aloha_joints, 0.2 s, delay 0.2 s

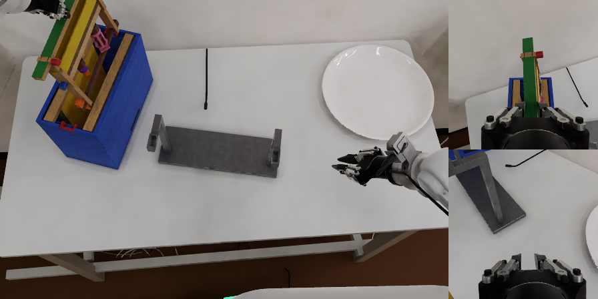R joints -29 21 -27 95 51 -29 -23, 494 -259 112, 40 45 -80, 73 -68 -2, 24. L joints -76 -66 141 -70 -133 34 21, 700 333 415, 48 -12 -87, -29 -96 -3, 22. Camera 108 26 1081, 40 -1 -91, -2 -100 0
[-1.322, -1.152, 2.457, -1.220, -2.328, 0.600, 0.362, 0.25, -0.500, 0.375, -0.469, 1.654, 0.890, -0.513, -0.401, 0.27]

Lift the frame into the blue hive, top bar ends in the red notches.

[-1.340, -1.247, 2.551, -1.231, -2.366, 0.574, 0.383, 0.00, -0.500, 0.375, -0.469, 1.654, 0.890, -0.513, -0.401, 0.26]
